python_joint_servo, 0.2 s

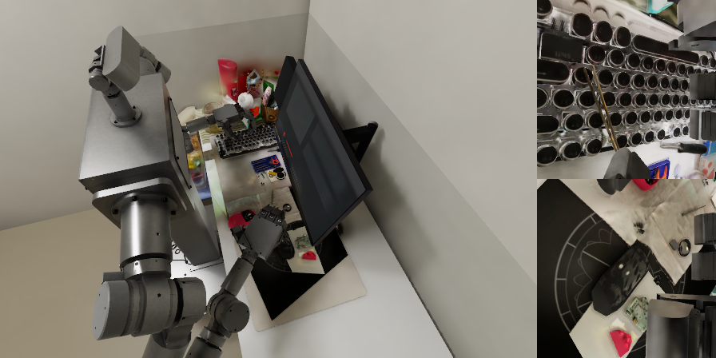R joints -130 58 -129 145 127 5 43, 267 -184 139, 7 28 -96, -96 -23 -14, 60, tips -61 -57 143, -75 -126 141, -50 -143 139, -6 -90 63. L joints -33 -115 -103 122 -142 -40 -39, 318 329 96, 22 -37 -90, 87 50 1, 47, tips -57 82 129, -64 135 124, -41 159 128, -11 105 32. Camera 181 -537 973, 16 55 -82, 96 -28 0
right.servo_j([-2.277, 1.008, -2.254, 2.539, 2.208, 0.085, 0.744])
right.gripper.move(0.060)
right.move_thumb(-0.061, -0.057, 0.143)
right.move_index(-0.075, -0.126, 0.141)
right.move_middle(-0.050, -0.143, 0.139)
right.move_ring(-0.006, -0.090, 0.063)
left.servo_j([-0.571, -2.006, -1.802, 2.127, -2.486, -0.692, -0.684])
left.gripper.move(0.047)
left.move_thumb(-0.057, 0.082, 0.129)
left.move_index(-0.064, 0.135, 0.124)
left.move_middle(-0.041, 0.159, 0.128)
left.move_ring(-0.011, 0.105, 0.032)

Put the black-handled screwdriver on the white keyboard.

right.gripper.move(0.062)
right.move_index(-0.075, -0.125, 0.141)
right.move_ring(-0.006, -0.090, 0.064)
left.servo_j([-0.584, -1.952, -1.800, 2.151, -2.449, -0.646, -0.736])
left.gripper.move(0.049)
